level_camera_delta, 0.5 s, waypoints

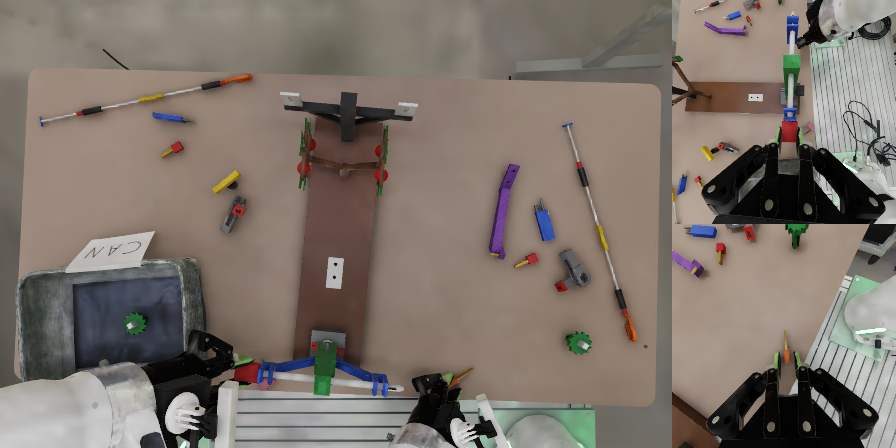R 188 829 -275, 45 86 25, 49 0 -87, 27. L -148 633 -192, 50 87 -6, -11 -1 -99, 26. Camera 852, -2 100 2, 100 2 0

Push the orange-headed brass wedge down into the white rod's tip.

R500504501500499501473 L500500500500500500474
